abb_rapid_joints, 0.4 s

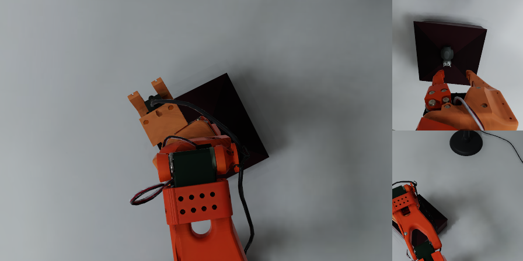R joints -9 -11 11 84 -62, 187 24 105, 8 2 -100, -56 83 -3, 33. Camera 190 33 606, 2 -2 -100, 2 -100 2
MoveAbsJ [-8.8,-10.6,11.5,84.2,-61.9], vmax, fine, tool0;
g_MoveTo 33.0;

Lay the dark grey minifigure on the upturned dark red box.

MoveAbsJ [-20.8,-27.7,22.9,76.9,-62.0], vmax, fine, tool0;
g_MoveTo 34.1;
